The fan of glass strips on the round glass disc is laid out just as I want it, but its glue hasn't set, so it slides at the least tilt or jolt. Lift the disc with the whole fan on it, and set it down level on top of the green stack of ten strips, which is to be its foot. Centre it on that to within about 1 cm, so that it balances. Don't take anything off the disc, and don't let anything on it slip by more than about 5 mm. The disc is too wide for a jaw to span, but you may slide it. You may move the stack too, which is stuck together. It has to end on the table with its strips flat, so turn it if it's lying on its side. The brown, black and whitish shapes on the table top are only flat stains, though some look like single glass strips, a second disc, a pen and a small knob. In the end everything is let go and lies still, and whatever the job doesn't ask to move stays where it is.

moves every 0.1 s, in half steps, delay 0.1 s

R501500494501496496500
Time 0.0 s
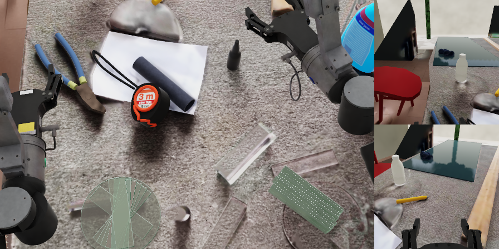C566 R537671384457523587589498545070e596670253 L436672350484523596599499516070e465670209

R502500488504490490500
R505500472508480477500
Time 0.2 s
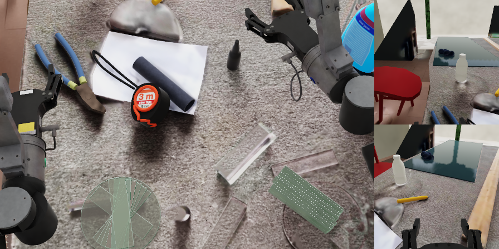C566 R537671383455523586588496547070e599670253 L436672350484523596599499516070e465670209

R507500459509472467500
R511498447513464460500
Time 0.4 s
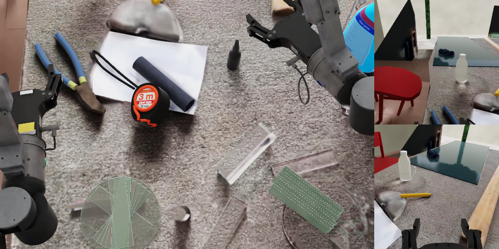C566 R538671379449525582582485556070e606668253 L436672350484523596599499516070e465670209

R514500441516458454500
R514502439516456452500
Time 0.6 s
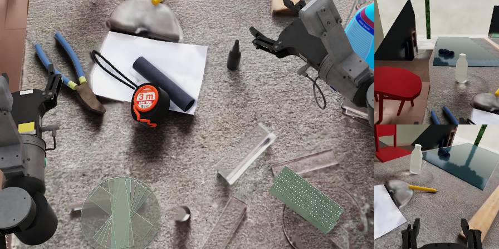C566 R539670371440531573565466568070e618662254 L436672350484523596599499516070e465670209

R514504441516454454500
R513504443516454454500
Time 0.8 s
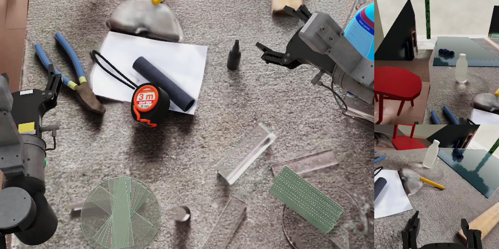C566 R539670367434535567551456574070e625657256 L436672350484523596599499516070e465670209

R515506446516454454500
R513506447515454456500
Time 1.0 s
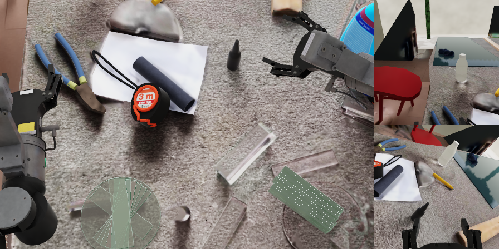C566 R541671361430543558531445578070e633650258 L436672350484523596599499516070e465670209

R514508450515454456500
R512506449517452458500
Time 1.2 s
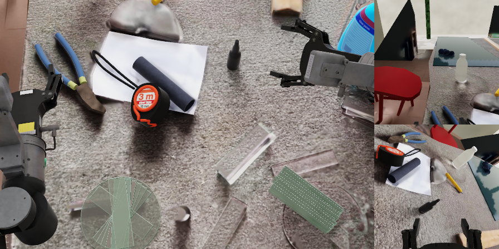C566 R542672356429551548508438578070e638643261 L436672350484523596599499516070e465670209

R512504451517450460500
R512506453514450462500
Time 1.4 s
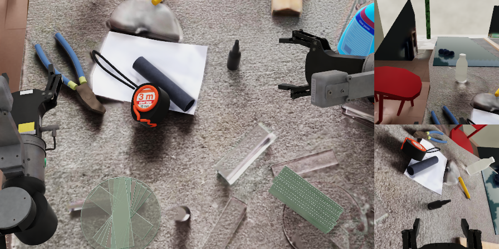C566 R543673349429561535480434572070e642636265 L436672350484523596599499516070e465670209

R511504455516450462500
R513504458516450464500
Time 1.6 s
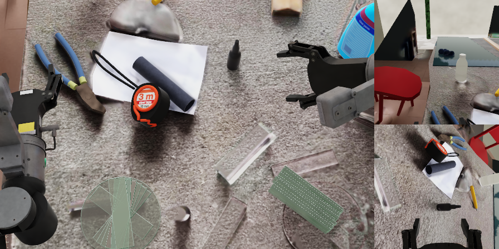C566 R544674344432568526458434563070e644631268 L436672350484523596599499516070e465670209

R511502457516448464500
R511502459516448464500
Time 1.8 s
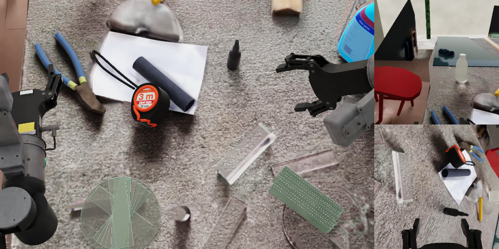C566 R546675338437576516439439550070e643629272 L436672350484523596599499516070e465670209

R509502459516448466500
R507502457513446470500
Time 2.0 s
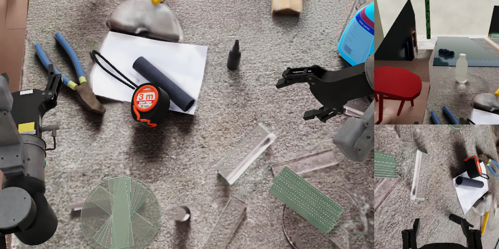C566 R547676335443582511426444538070e642628274 L436672350484523596599499516070e465670209

R505502456513444472500e485484540
R503504456513444472500e485480542
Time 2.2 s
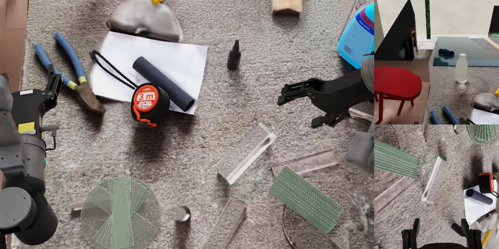C566 R548677328453588501413453515070e641627279 L436672350484523596599499516070e465670209

R509506457513444470500
R506506454513444472500
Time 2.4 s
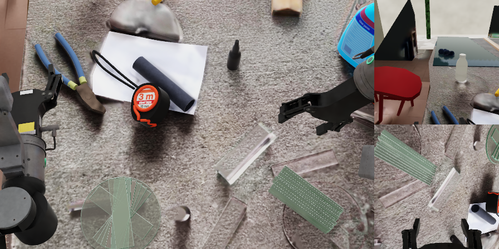C566 R549678325461592497408461499070e639626282 L436672350484523596599499516070e465670209

R502506452510444473500
R512510453509442471500
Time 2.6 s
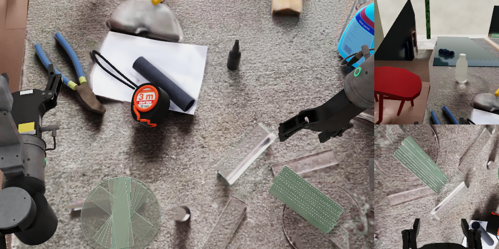C566 R549680319471595493407470479070e637622287 L436672350484523596599499516070e465670209

R513510456511442471500
R512516453510442473500
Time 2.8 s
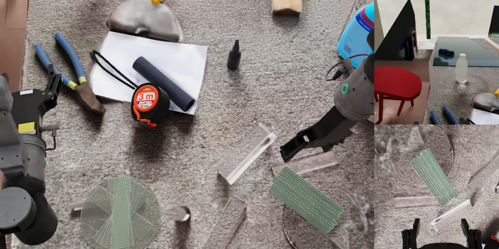C566 R551682312485598490412482455070e635614293 L436672350484523596599499516070e465670209

R510522451509440473500
R510522453506446475500
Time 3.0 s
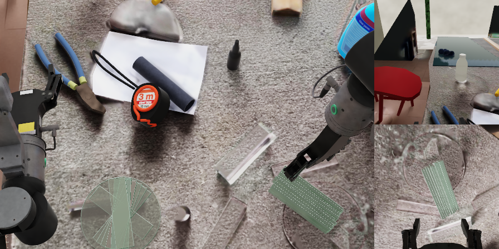C566 R552685307497599490422491438070e630609298 L436672350484523596599499516070e465670209

R509520459506452479500
R505514472504466487500
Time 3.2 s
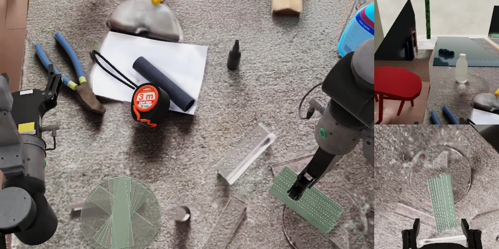C566 R553687304504600492430496429070e627607301 L436672350484523596599499516070e465670209

R501508482503478492500
R501502492503490496500e486480512
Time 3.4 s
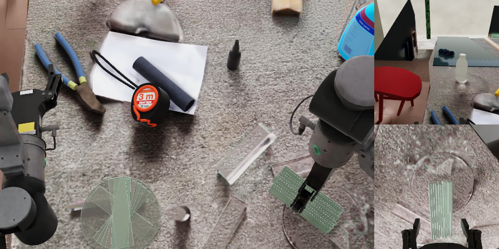C566 R553688302507600493436499423070e625605303 L436672350484523596599499516070e465670209

Re491482507
R499498504
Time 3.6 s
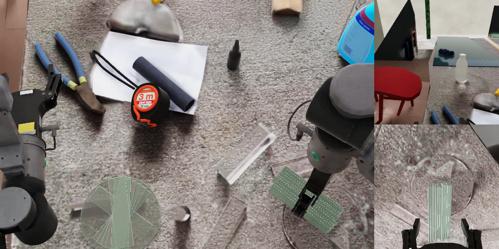C566 R553688301508599493437500422070e624604304 L436672350484523596599499516070e465670209

hold
hold
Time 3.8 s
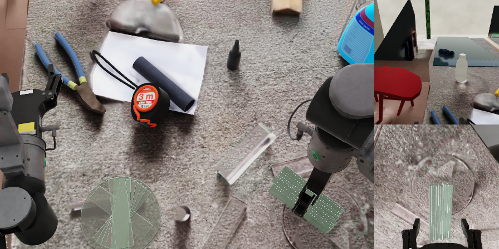C566 R553688301508599493437500422070e624603304 L436672350484523596599499516070e465670209

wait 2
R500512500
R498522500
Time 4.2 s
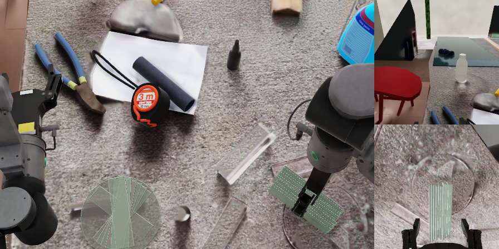C566 R553689302507600494437500422070e624604304 L436672350484523596599499516070e465670209

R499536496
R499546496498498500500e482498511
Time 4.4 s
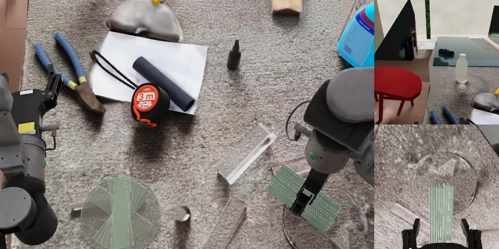C566 R552693302507600494437500422070e623605305 L436672350484523596599499516070e465670209

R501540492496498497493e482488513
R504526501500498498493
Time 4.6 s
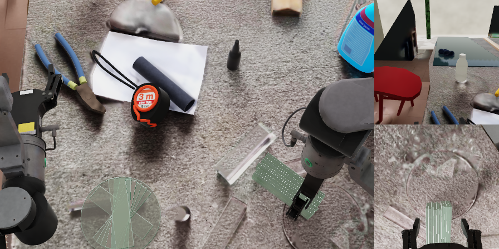C566 R553697301508599494438500422067e621604306 L436672350484523596599499516070e465670209

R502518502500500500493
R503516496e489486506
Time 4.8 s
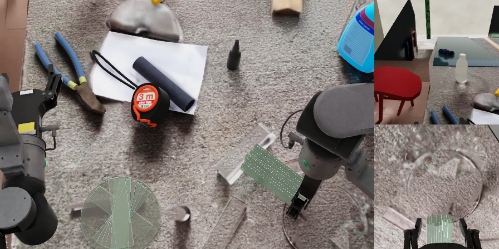C566 R552698302508600494438500422063e621604306 L436672350484523596599499516070e465670209

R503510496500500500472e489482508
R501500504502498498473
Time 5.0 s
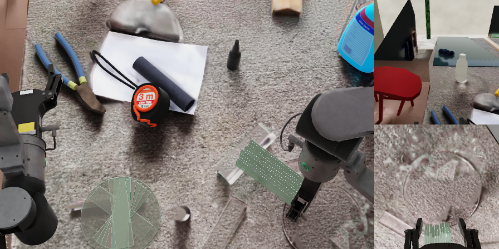C566 R553699301508599493438500422053e620603307 L436672350484523596599499516070e465670209

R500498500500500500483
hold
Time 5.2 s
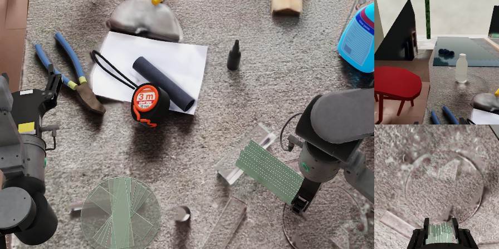C566 R553699301508599494438500422036e619602307 L436672350484523596599499516070e465670209

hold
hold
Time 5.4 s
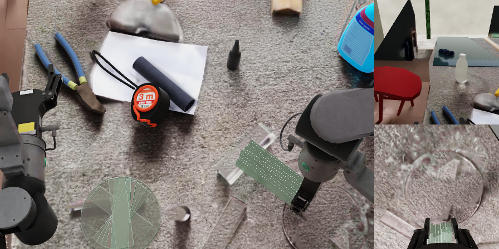C566 R553699301508599493438500422036e620602307 L436672350484523596599499516070e465670209

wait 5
R500500500500500500506
R500500500500500500506
R500500500500500500505
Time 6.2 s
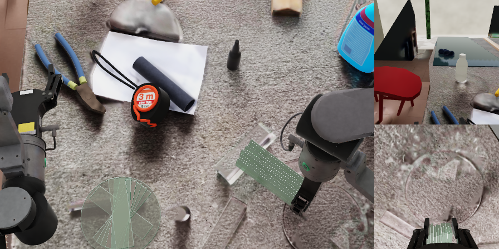C566 R553699301508599493438500422041e620602307 L436672350484523596599499516070e465670209

hold
hold
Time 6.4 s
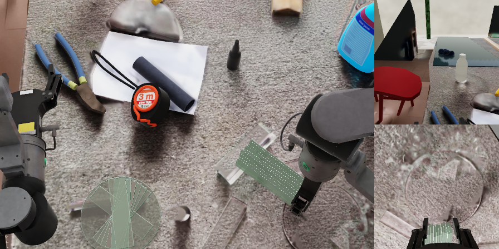C566 R553699301508599493438500422042e620602307 L436672350484523596599499516070e465670209

hold
R500500500500500500514
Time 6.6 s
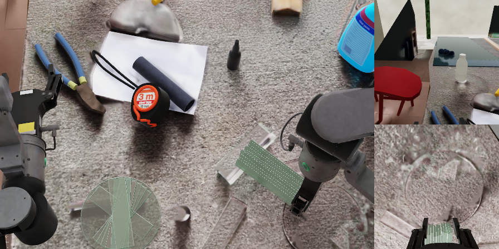C566 R553699301508599493438500422042e620602307 L436672350484523596599499516070e465670209

R500500500500500500514
R500500500500500500509
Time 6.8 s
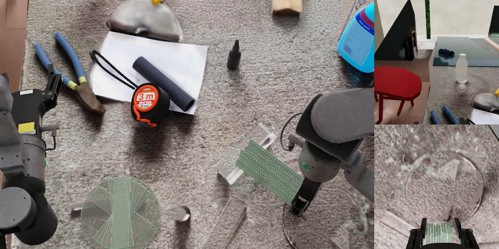C566 R553699301508599493438500422055e620602307 L436672350484523596599499516070e465670209

hold
hold
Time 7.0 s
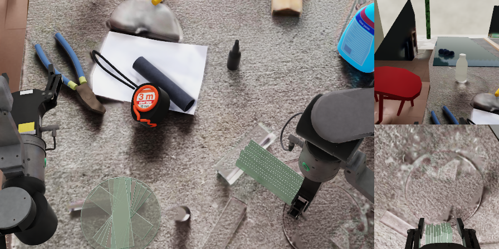C566 R553699301508599493438500422055e620602307 L436672350484523596599499516070e465670209

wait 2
R495500505500500500510
R488500510500500500510
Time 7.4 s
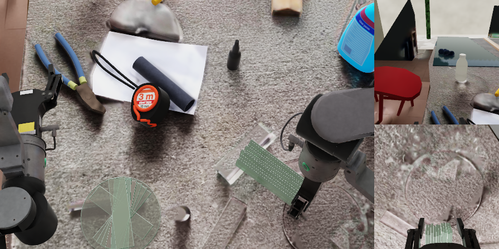C566 R552699302508599494437500422061e619602307 L436672350484523596599499516070e465670209

R465500531500498500508
R444500547e434482534
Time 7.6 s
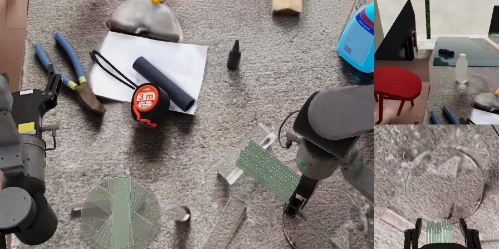C566 R548699305507599493438499422066e615601310 L436672350484523596599499516070e465670209

R441500549e430478533
R452498547
